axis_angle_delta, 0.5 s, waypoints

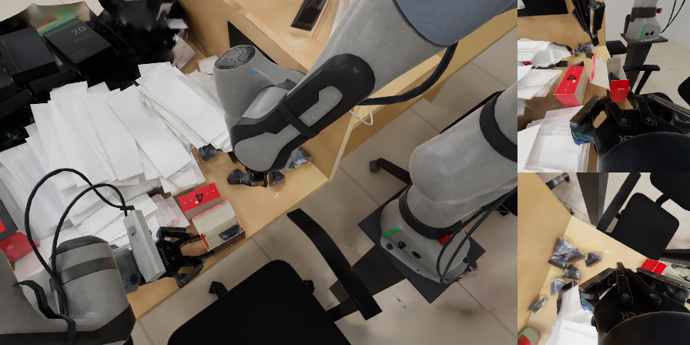R 277 -210 83, -22 -2 -97, -48 87 9, 1. L 244 -18 35, -11 -86 -50, -99 13 0, 43. Camera -7 18 810, 38 -29 -88, -59 -80 1

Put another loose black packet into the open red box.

right position: 2.1 -1.5 -0.8; rotation: -0.42 0.33 0.84 19.3; gripper: 5.5
left position: 0.0 0.0 0.0; gripper: 4.3
